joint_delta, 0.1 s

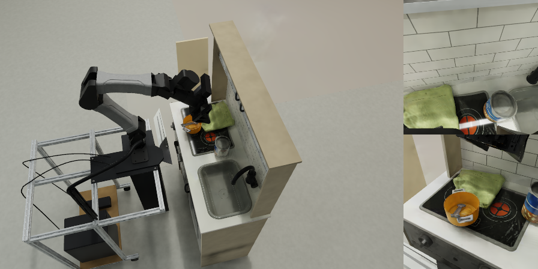R joints -6 60 50 -28 3 2, 303 -38 176, 78 -13 -62, -16 -99 0, 74. Camera 103 -773 1135, 14 55 -82, 97 -23 0

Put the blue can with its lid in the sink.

R458470390608520511500
